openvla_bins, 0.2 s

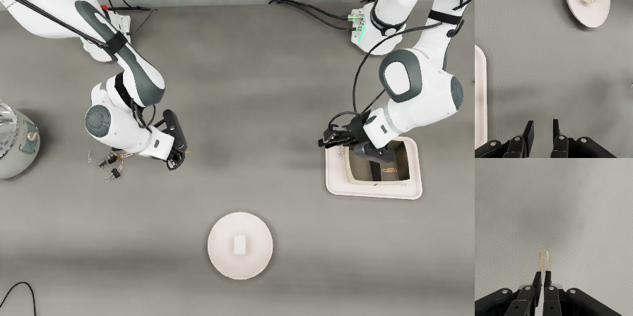R -184 -7 1005, 34 21 92, 38 86 -34, 9. L 259 -43 924, -56 27 79, -83 -19 -52, 27. Camera 1035, -4 -34 -94

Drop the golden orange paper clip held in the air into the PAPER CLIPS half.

142 125 125 130 135 133 1 112 126 128 127 121 131 74
